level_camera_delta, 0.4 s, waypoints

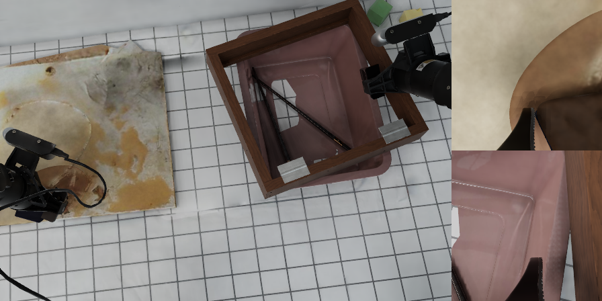R 273 832 424, -21 81 55, 93 0 36, 69. L -322 919 219, 8 99 13, 92 -2 -39, 76. Camera 953, 0 95 31, 100 0 0

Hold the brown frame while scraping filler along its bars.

R500500500500500500460 L500500500500500500489
